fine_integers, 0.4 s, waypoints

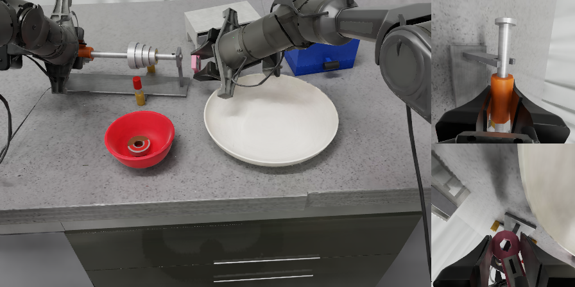R 475 -25 54, 42 66 -61, -87 10 -49, 36. L 505 201 71, 71 -5 -70, 70 -10 71, 24. Camera -133 -34 480, 69 -1 -72, -4 -100 -2
47522,-2454,5382,-16612,15002,1807,3607,50538,20065,7138,18531,16490,7211,2387

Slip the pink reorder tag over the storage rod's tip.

47346,-2005,7278,-16313,14716,1917,0,50517,20062,7149,18531,16484,7211,0
